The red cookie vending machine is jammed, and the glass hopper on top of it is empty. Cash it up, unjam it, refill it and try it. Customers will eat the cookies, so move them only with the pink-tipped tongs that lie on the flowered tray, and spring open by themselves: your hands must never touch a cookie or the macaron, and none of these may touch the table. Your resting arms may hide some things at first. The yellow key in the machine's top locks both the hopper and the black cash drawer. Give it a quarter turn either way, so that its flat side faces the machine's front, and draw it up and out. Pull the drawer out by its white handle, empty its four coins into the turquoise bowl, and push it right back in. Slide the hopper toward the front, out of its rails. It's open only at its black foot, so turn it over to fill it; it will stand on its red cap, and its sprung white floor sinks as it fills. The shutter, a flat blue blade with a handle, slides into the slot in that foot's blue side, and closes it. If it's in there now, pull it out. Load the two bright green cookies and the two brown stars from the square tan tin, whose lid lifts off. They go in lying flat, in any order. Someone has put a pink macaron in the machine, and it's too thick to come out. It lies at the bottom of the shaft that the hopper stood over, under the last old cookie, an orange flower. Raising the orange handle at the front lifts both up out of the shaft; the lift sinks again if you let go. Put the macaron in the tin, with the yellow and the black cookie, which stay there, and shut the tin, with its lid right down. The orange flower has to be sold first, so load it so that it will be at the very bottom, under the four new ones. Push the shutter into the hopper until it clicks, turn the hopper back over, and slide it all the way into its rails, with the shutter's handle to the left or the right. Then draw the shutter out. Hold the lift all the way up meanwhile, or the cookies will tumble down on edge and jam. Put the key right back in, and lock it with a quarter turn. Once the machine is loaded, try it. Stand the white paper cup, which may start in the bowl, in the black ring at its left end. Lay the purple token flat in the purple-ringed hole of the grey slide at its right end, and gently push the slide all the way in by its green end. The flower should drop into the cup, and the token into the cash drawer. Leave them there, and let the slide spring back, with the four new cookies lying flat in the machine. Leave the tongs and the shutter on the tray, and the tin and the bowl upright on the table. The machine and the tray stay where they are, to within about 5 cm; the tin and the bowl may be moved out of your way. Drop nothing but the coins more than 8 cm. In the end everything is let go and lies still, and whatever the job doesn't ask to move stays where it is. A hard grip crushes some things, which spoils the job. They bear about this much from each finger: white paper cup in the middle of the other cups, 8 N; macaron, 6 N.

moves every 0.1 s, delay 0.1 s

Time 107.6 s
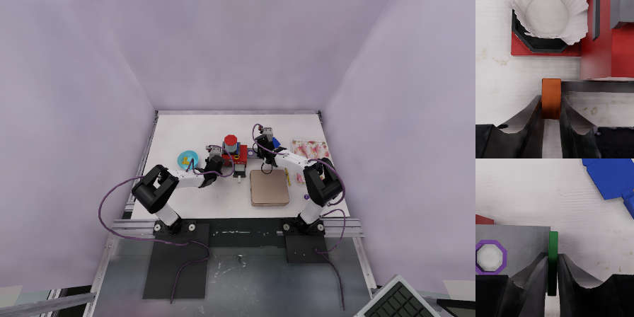C559 R536718392503564576600500496008 L472727376501560580600498500016

R498499502 L496506495497500502490
R498499502 L496505495497500502490
R498499502 L496505496497500502490
R498499502 L496505496498500502490
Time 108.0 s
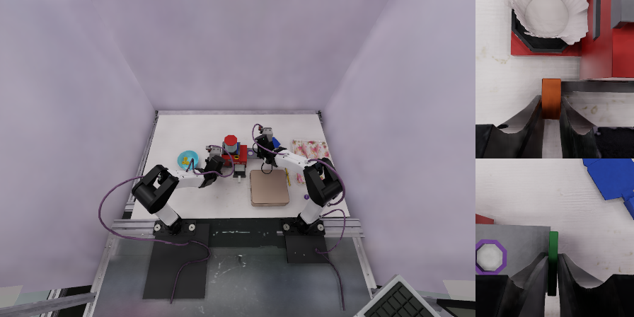C559 R536718392503565576600500497008 L472727376501561579600498500016

R498499502 L496505496
R498499502 L496505496
R498499502 L496505496
R498499502 L496505497
R499499502 L496504497
R499499502 L496504497
R499499502 L496504497
R499499502 L496504497
R498499502 L495504498
R497499502 L493503498
R495499502 L492503498
R494499502 L490503498
R493499503 L488503499
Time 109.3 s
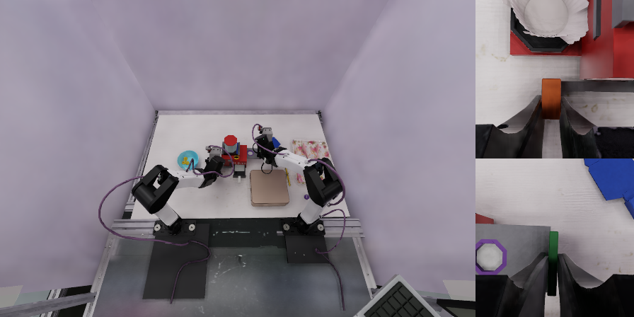C559 R536718392502565576600500498008 L472728376501561579600498500016

R492499503 L487503499
R492499504 L487503500
R492499504 L486503501
R492499504 L487503502499500503490
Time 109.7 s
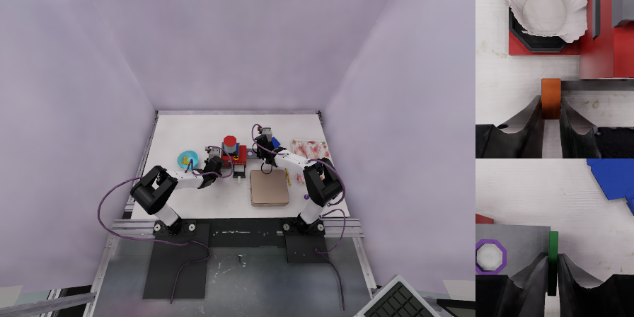C559 R535718392501565576600500498008 L471728375503562578600497499017

R493499505 L487503502499500503490
R493499505 L488503502500500503514
R493499505 L488502503500500504506
R493499505 L488502503500499504505
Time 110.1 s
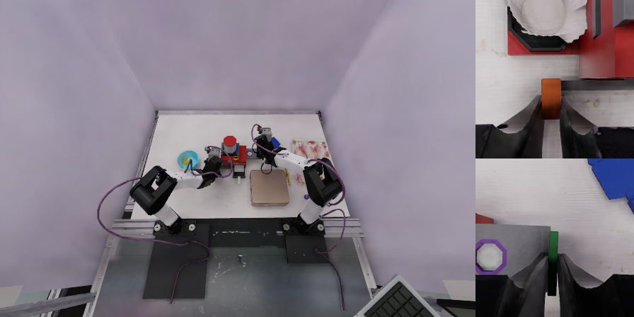C559 R535718392501565576600500498008 L470731372503565576600497499026

R494499505 L493494511504500503500
R494499505 L492494512504500504500
R494499505 L492494512504500504500
R493498505 L492494511504499504500
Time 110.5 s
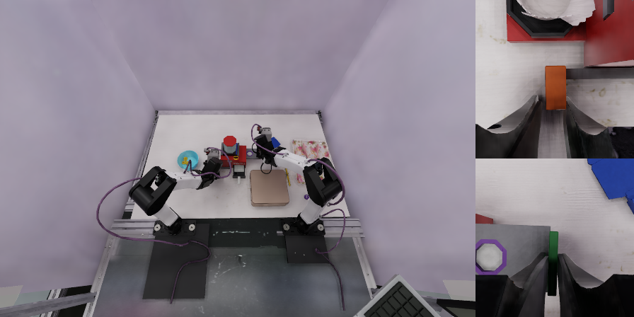C559 R535718392502565576600499498008 L470731372505566575600496497024

R494499505 L492494511504498504519
R494498505 L492494511505498504519
R494499505 L494494511505498504515
R494499505 L501494508504500502500
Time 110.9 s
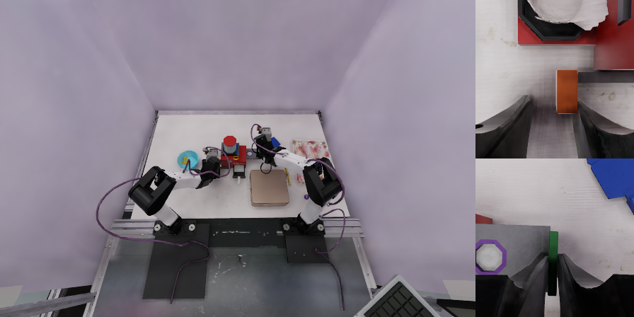C559 R535718392502565576600499498008 L468731373502566575600498499043

R494499505 L502494508504500501500
R494499505 L502494508504500501500
R494498505 L502495507504499500500
R494498505502501502492 L501488503504499500500
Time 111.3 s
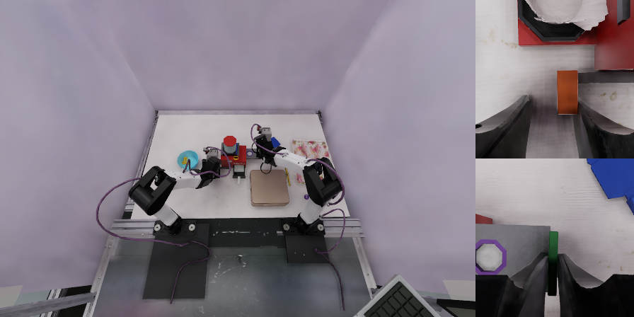C559 R535718392502565576600499498008 L468731373502566575600500498043

R494499505 L500481499503498500500
R494499505 L499472494503498500500
R494499505502501502492 L498464489
R494499505 L498458486503497499500
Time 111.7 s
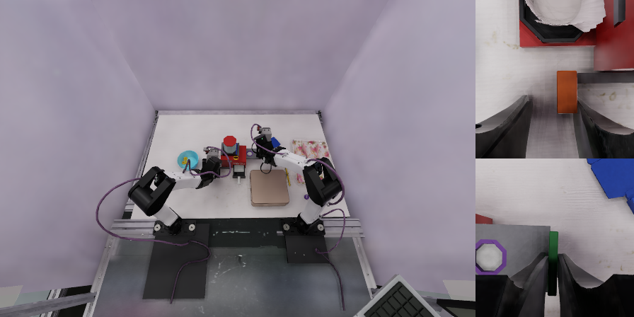C559 R535718392502566575600499498008 L468727373501564577600501498043

R494499505502501502492 L498459484502497500500
R494498505502501502492 L509462481504498500500
R494498506502501502492 L519465479507498499500
R494499505502501502492 L531469477508501496500
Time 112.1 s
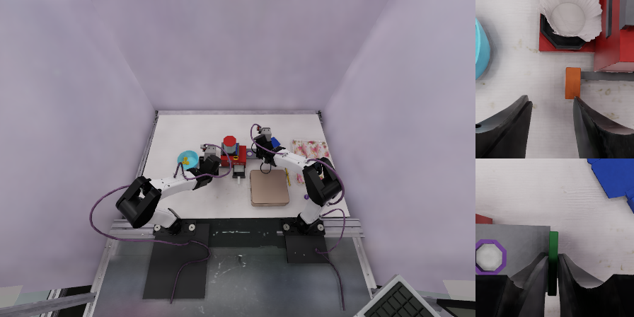C559 R535718392503566575600499498008 L466715370494558582600506503043

R494499506503501502492 L542478476508502493500
R494499506503501502492 L545484476507501491500
R494499505503501502492 L550489475507501490500
R495498506503501502492 L544494479504501490500
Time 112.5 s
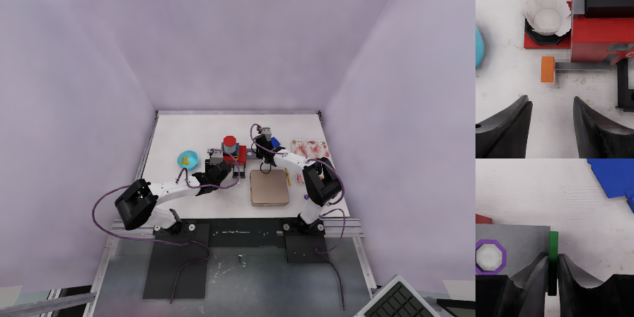C559 R535718392503566575600499498008 L477709364496548587600506501043

R494498506503501502492 L542502478502502491500
R494499506503501502492 L541506478501502491500
R494499505503501502492 L544507476501503492500
R494499506503501502492 L544508476500504492500
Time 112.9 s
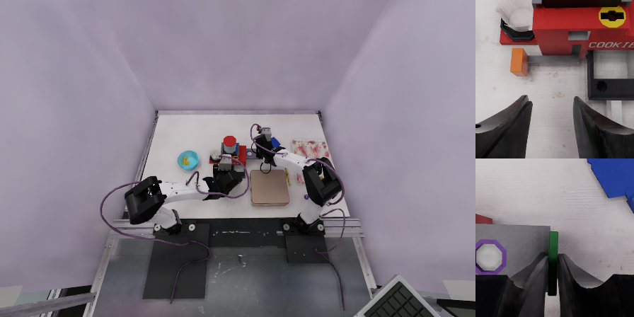C559 R535718392503566575600499498008 L487711359498543590600505500043

R495499506503501502492 L531505482499503492500
R494499506503501502492 L524507485497502492500
R494499506503501502492 L521509486496502493500
R494499505503501502492 L523512485495503494500
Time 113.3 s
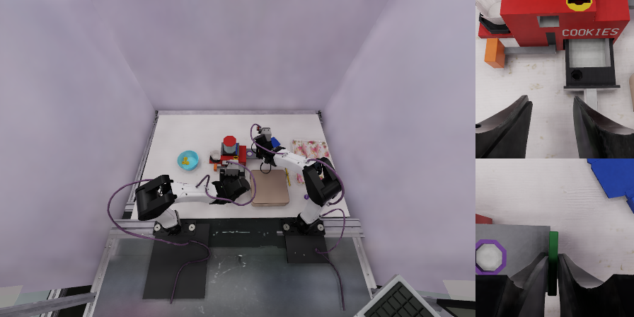C559 R535718392503566575600499498008 L493712356498541591600504500043

R494499506503501502492 L522512484495504494500
R494498506503501502492 L520511485495504494500
R495499505503501502492 L519509486495504494500
R495499505503501502492 L519509486495504494500
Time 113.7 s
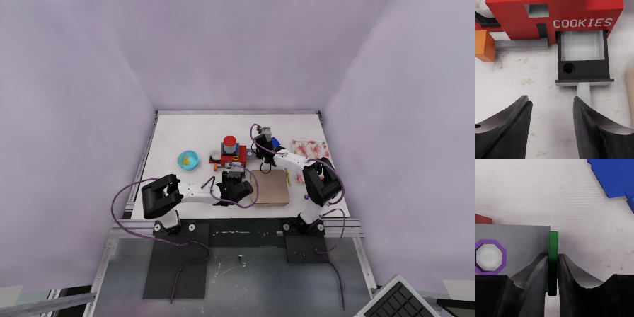C559 R535718392503566575600499498008 L495715355498541591600506500043

R494498506503501502492 L521509486495505494500
R494498506503501502492 L521507486495505493500
R495499506503501502492 L519505488495504493500
R494499505503501502492 L518502489495504492500
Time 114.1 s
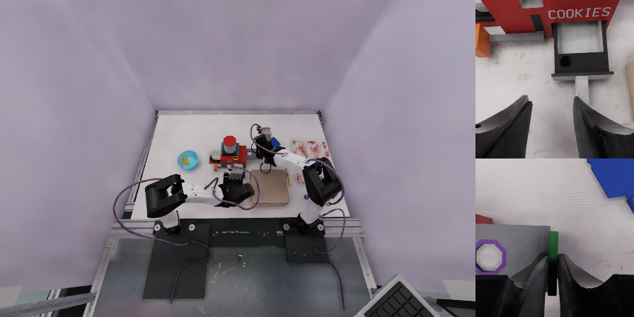C559 R535718392503566575600499498008 L496718353498542591600508498043

R494498506503501502492 L518501490495503492500
R494499505503501502492 L517501490495503492500
R494499506503501502492 L517501490495503492500
R494498506503501502492 L513503490495504494500
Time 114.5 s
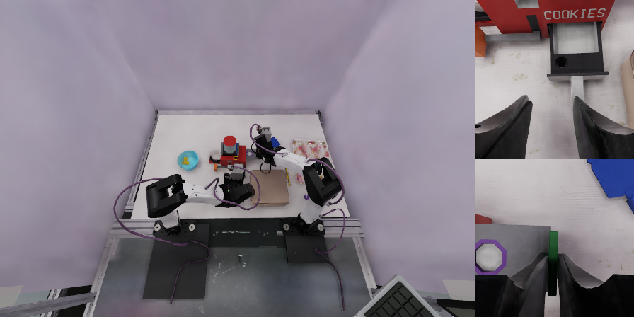C559 R535718392503566575600499498008 L498716353500541591600504498043

R494498505503501502492 L508505491495503496500
R494499506503501502492 L504505494496503498500
R494499506503501502492 L502504496497502499500
R495499506503501502492 L500502498
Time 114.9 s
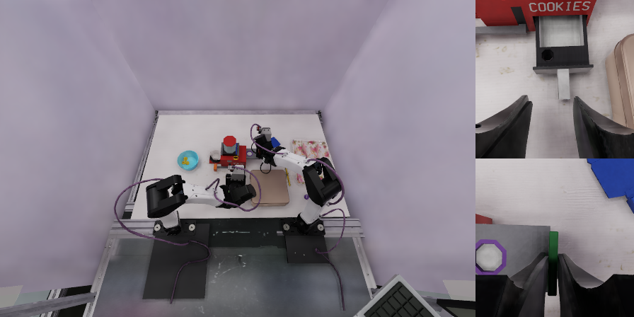C559 R535718392503566575600499498008 L500718351504545589600499496043

R494498506503501502492
R494499505503501502492 L498500500
R494498506503501502492 L497499500
R494498506503501502492 L497499500
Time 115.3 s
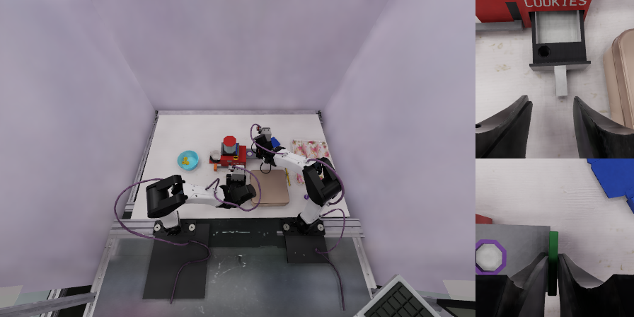C559 R535718392503566575600499498008 L501718351505546589600499495043

R495499506503501502492 L497499500
R494498506503501502492 L497499500
R494498506503501502492 L497499500
R494498506503501502492 L497499500
R494498506503501502492 L497499500
R494499505503501502492 L498500500
R494499506503501502492 L498500501
R494499506503501502492
R494499506503501502492
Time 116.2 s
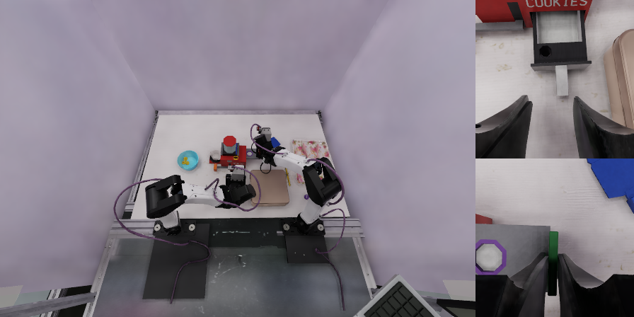C559 R535718392503566575600499498008 L500718351505546589600499495043

R494499505503501502492 L499505497497499501489
R494499506503501502492 L500510493493498502489
R494499506503501502492 L503516489489497501476
R494498506503501502492 L510519486485497500483
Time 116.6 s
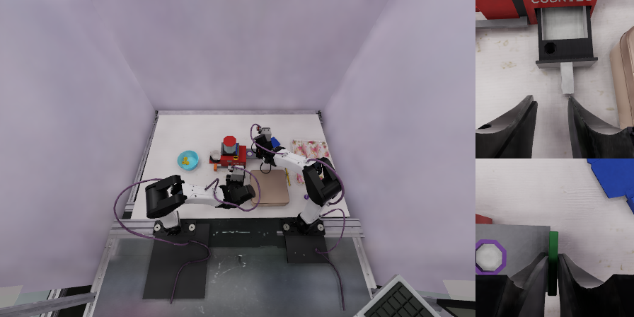C559 R535718392503566575600499498008 L498719350502549587600502496029

R494498506503501502492 L516522485484497498478
R494499506503501502492 L518523485483498498489
R494499506503501502492 L515521491487498498487
R494499506503501502492 L513518498491499498500
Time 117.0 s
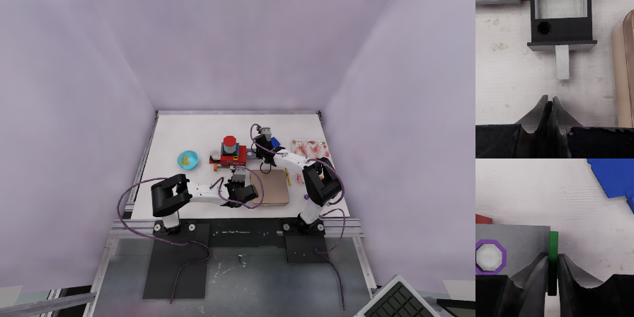C559 R535718392503566575600499498008 L501724347501559581600502498000

R494499506503501502492 L510515505494499498500
R494498506503501502492 L508512509496499498500
R494499506503501502492 L509508512497499497500
R495499506503501502492 L509505515498499497500
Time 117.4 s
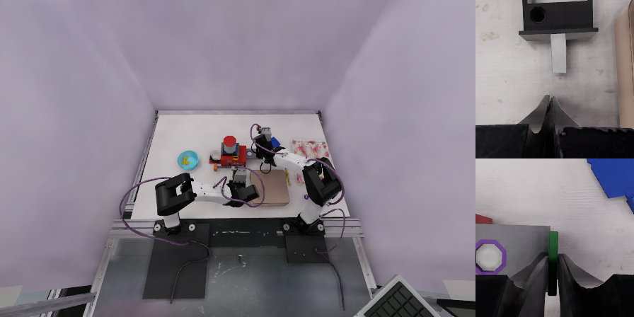C559 R535718392503566575600499498008 L501727347500562579600503498000

R494498506503501502492 L510504515498500497500
R494499505503501502492 L510503515498500497500
R494498506503501502492 L511503515499501497500
R494499506503501502492 L512502516499501497500
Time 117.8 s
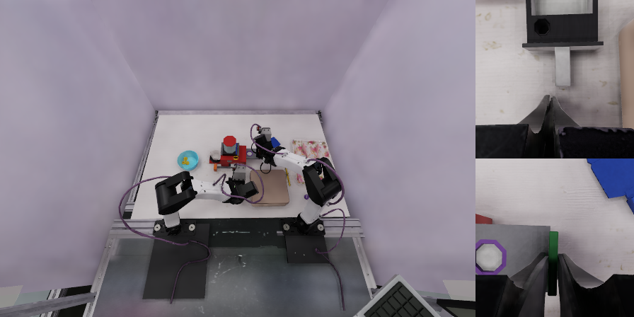C559 R535718392503566575600499498008 L501727351499562578600503499000

R494499506503501502492 L512501516499501497500
R494499505502501502492 L512502516
R494499506502501502492 L512501516499500497500
R494498506503501502492 L513500517499500497500
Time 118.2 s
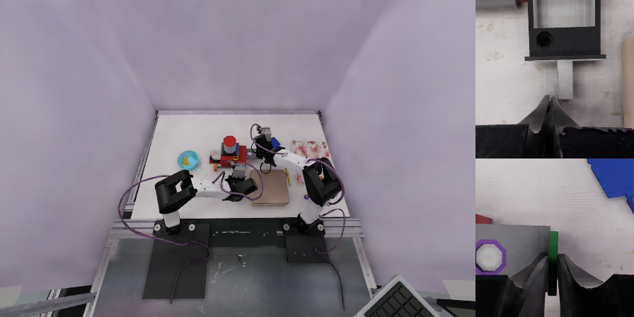C559 R535718392503566575600499498008 L501727354499562578600503498000

R494499505503501502492 L513500514499500497500
R494499506503501502492 L513500514499501496500
R494499506503501502492 L512500514499501496500
R494499506503501502492 L512501513499501496500
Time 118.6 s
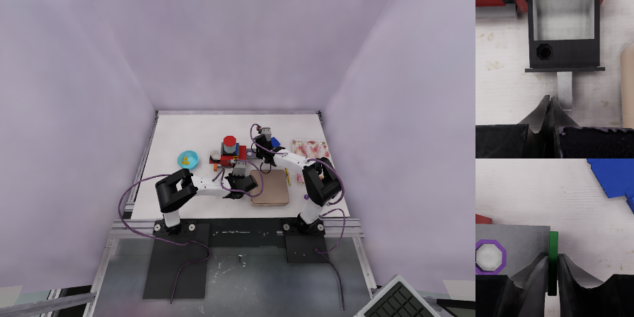C559 R535718392503566575600498498008 L501727356499563578600504498000

R494498505503501502492 L512501513499500496500
R495499505503501502492 L512501513499500496500
R495499506503501502492 L512501511500500496500
R494499506503501502492 L512501510500500496500
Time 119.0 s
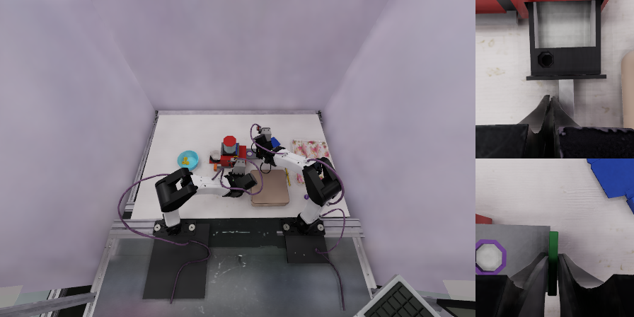C559 R535718392503566575600498498008 L500727358499563578600503498000

R494498506503501502492 L513501509500500496500
R494498505503501502492 L512501508499500497500
R494498506503501502492 L512501508499500497500
R494498506503501502492 L512501508499500496500
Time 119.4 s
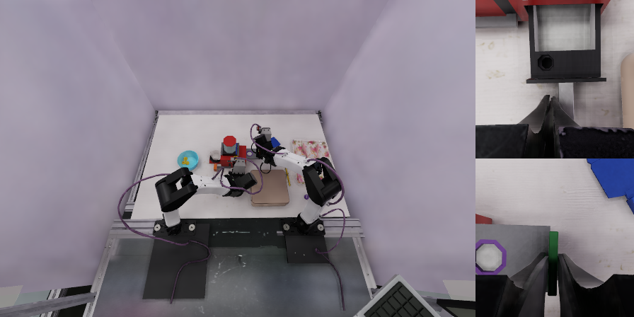C559 R535718392503566575600498498008 L501727358499563578600503498000

R494499505503501502492 L510501506500500497500
R494499505503501502492 L507501503
R494499506503501502492 L508499502500500497500
R495499506503501502492 L508498501500500496500
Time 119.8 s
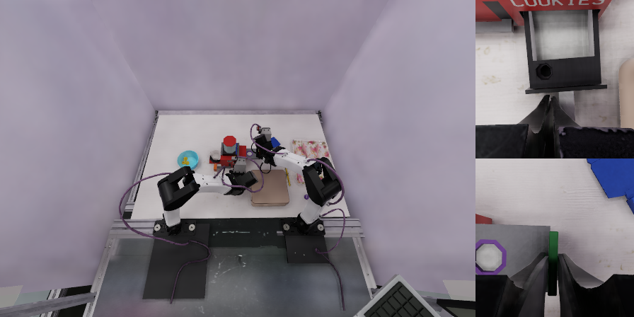C559 R535718392503566575600498498008 L501728360499563577600504498000

R494499505503501502492 L508498501500500496500
R494499506503501502492 L508498501501500496500
R494499506503501502492 L508498501501500496500
R494498506503501502492 L507498501501500496500
R495499506503501502492 L506498502501500496500
R494499505503501502492 L506497502501499496500
R494498505503501502492 L506498502500500496500
R494499506503501502492 L506497502501500496500
R495499506503501502492 L506497502501500497500
R494499506503501502492 L506497501501499497500
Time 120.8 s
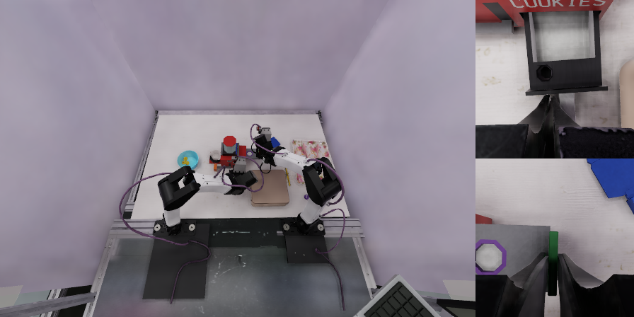C559 R535718392503566575600498498008 L501728360499564577600504499000

R494499505503501502492 L505497501501500497500
R494498506503501502492 L505497501501500497500
R494499506503501502492 L505497501
R495499505503501502492 L505497501
R494498506503501502492 L505497501
R495499506503501502492 L505497501
R495499505503501502492 L503492500
R494498506503501502492 L501486499
R494499506503501502492 L500481497
R494499506503501502492 L499475496
R494498505503501502492 L500473495501499498514
R494498506503501502492 L501473494501499498508
R494499506503501502492 L503480492500500499518
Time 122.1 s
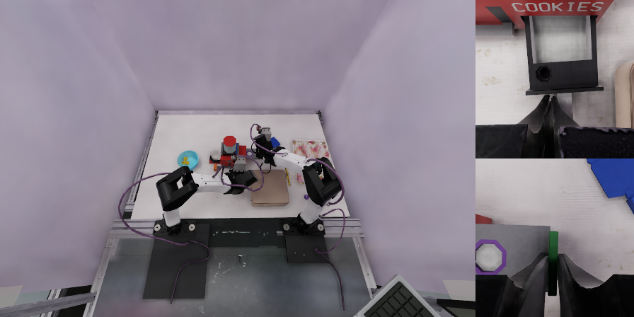C559 R535718392503566575600498498008 L501725360498563578600503500009

R495499506503501502492 L509484491500501497510
R494498505503501502492 L508486491501501498510
R494499505503501502492 L514488490500502496516
R495499505503501502492 L516490489500502496515
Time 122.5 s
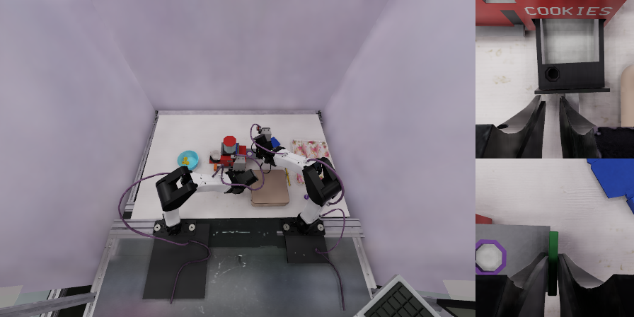C559 R535718392503566575600498498008 L500724360495563578600506502020

R494499505503501502492 L518491488500503495512
R494499505503501502492 L524493488500503493512
R494499506503501502492 L526495487500504493511
R494499506503501502492 L526495487499504492509
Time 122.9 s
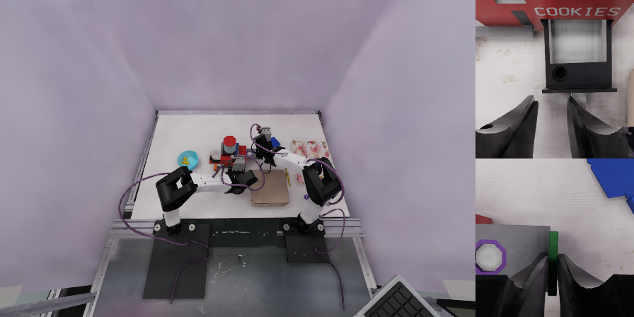C559 R535718392503566575600498498008 L498724360491561578599510504037

R494499506503501502492 L529496487499505491500
R495499505503501502492 L529496487498505490500
R494499505503501502492 L529496487498505490500
R494499505503501502492 L529496487498505490500
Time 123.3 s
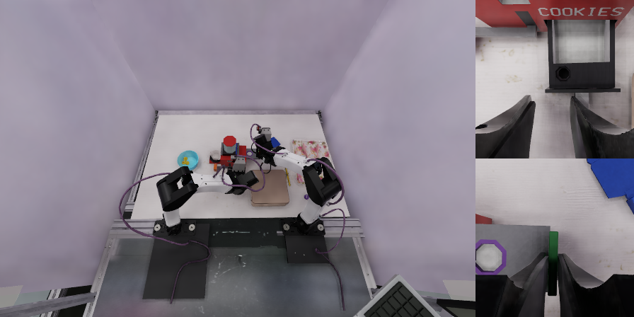C559 R535718392503566575600498498008 L498723360490561579599511504037

R495499506503501502492 L529496487498505490500
R494498506503501502492 L529496488498505490500
R494499505503501502492 L529496488497505490500
R494498505503501502492 L529496488497505490500
R494498505503501502492 L529496488497505490500
R494499505503501502492 L529496487497505489500
R494499505503501502492 L529496487498505489500
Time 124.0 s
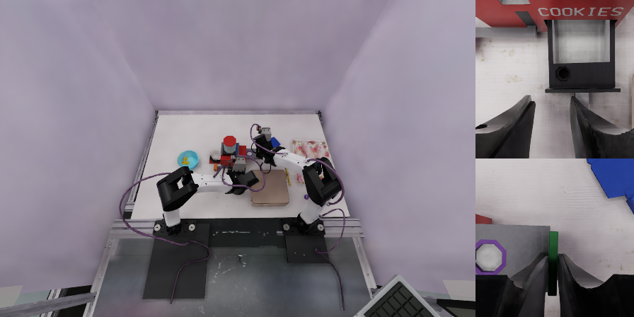C559 R535718392503566575600498498008 L498723360490560579599511504038

R494499505503501502492 L529496487498505489500
R494499505503501502492 L500500500500500500500
R494499505503501502492
R494498506503501502492
R494499505503501502492 L502500499
R494499505503501502492 L502500499
R495499505503501502492 L501495498
R495499505503501502492 L499490497
R494499505502501502492 L500486497
R495499505503501502492 L501483496500501498500
R494499505503501502492 L509483495500501496500
R494499506503501502492 L516484494501502493500
R494499505503501502492 L523485493502502491500
R494498505503501502492 L527488491502503490500
